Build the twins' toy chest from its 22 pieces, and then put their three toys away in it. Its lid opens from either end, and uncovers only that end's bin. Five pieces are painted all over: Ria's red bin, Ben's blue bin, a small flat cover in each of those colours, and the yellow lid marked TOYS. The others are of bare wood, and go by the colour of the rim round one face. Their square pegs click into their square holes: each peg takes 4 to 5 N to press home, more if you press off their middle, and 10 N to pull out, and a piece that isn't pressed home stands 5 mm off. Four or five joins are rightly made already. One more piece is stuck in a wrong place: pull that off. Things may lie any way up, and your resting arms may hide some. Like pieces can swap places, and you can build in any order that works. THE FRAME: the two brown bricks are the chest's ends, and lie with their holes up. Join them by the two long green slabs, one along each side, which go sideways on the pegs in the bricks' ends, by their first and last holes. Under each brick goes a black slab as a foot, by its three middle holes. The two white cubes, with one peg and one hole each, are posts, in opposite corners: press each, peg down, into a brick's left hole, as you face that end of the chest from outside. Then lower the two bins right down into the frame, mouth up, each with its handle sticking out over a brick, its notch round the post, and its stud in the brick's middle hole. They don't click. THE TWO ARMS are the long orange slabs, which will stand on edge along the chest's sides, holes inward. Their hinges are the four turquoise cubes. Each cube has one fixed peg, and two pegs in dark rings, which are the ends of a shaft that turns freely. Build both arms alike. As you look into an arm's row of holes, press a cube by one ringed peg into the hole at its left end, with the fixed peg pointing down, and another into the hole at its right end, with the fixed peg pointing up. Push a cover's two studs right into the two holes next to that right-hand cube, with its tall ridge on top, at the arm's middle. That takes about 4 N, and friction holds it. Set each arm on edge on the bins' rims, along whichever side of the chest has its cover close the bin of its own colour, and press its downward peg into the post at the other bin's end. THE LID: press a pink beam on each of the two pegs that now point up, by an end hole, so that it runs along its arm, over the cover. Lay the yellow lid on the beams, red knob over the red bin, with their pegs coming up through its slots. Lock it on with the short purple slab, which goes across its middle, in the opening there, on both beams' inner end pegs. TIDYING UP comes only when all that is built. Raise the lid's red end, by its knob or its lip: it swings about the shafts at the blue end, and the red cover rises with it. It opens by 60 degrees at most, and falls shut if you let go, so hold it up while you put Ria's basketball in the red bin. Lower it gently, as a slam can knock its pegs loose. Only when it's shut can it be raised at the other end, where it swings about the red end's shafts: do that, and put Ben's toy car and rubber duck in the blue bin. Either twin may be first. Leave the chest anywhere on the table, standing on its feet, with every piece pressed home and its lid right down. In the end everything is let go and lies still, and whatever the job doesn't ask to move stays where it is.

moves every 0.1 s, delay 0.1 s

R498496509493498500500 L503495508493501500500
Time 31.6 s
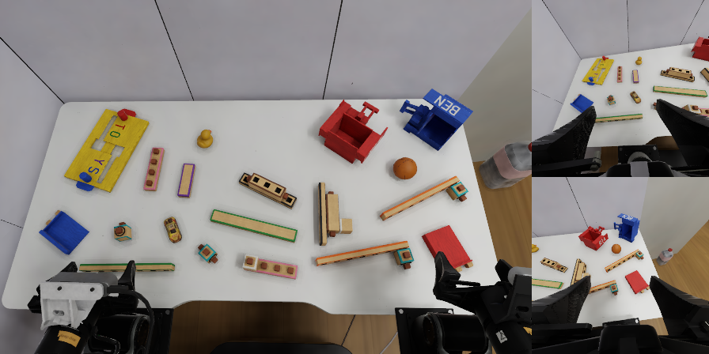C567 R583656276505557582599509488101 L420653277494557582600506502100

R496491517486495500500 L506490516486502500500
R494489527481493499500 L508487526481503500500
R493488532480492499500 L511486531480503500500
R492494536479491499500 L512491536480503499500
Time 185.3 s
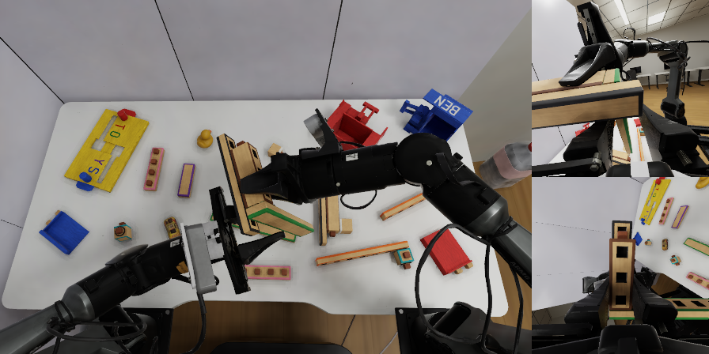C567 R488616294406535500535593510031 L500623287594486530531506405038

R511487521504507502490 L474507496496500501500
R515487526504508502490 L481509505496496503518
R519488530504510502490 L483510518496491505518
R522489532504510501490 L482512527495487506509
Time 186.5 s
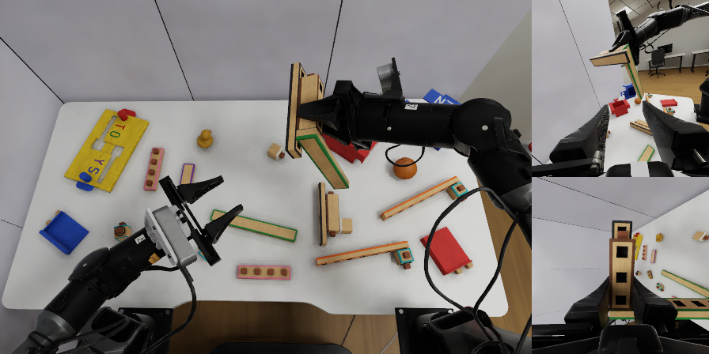C567 R510614324413534535536593500031 L480631303581503559558511420055

R533505523499511499490 L476506533496482507500
R534507521499511499490 L474506532497482507500
R535508519498511499490 L472506530497482507500
R534509518498511499490 L471505529497482507500
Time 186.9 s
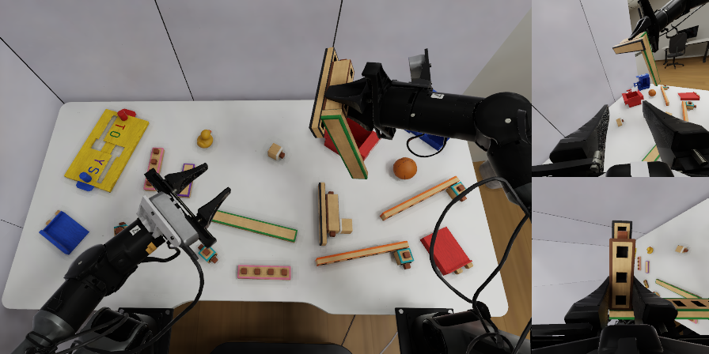C567 R521615333419535547537593493031 L473634311569511571569516430055

R535507517499511499490 L466505530496481507500
R537505516499511499490 L462505530496479508500
R528503512500508499490 L469504524497483506500
R514501506500504499490 L466505522497482507500
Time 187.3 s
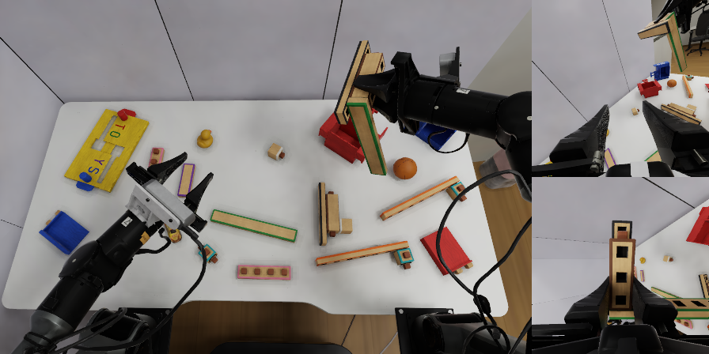C567 R533617340426537557536592486031 L463637319554519582579522443055

R503501501 L461504523497481509500
R499501499 L467502519497483507500
R498500499 L464503518496483507500
R498500498 L460504517496481509500
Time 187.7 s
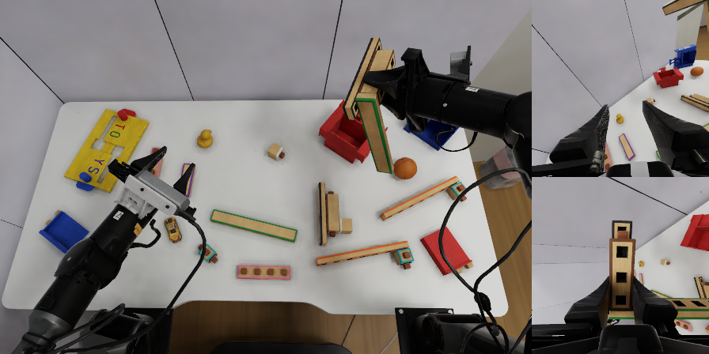C567 R536618342428537559536592485031 L453639324539525589584530455055

R498500498 L466502514496484506500
R498501498 L462503513496483508500
R497501498 L458503512496482510500
R498500498 L465501510497485508500
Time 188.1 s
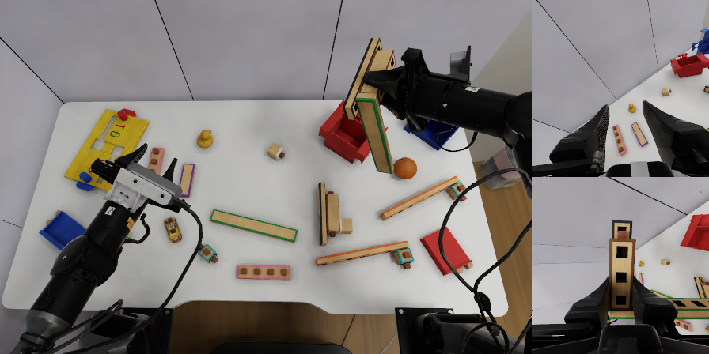C567 R536618342428537559536592485031 L443641327522531593587537467055

R498500498 L461502508496484510500
R498500498 L457502507496482511500
R498501498 L464501506496485509500
R497501498 L461502504495484509500
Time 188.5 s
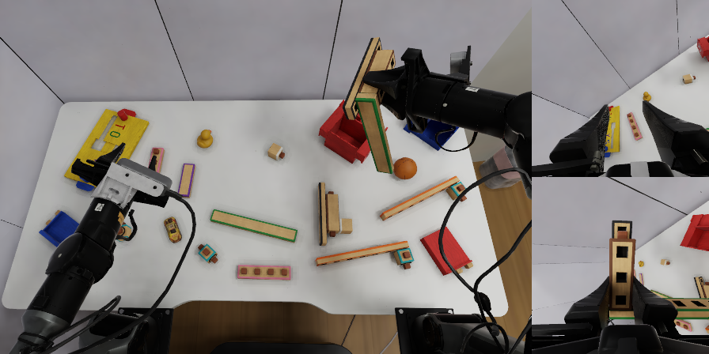C567 R536618342428537559536592485031 L432642328505535594585547478055

R498500498 L457502502494483512500
R498500499 L466502502495486508500
L463502499494484509500
R498500499 L460502498493483511500
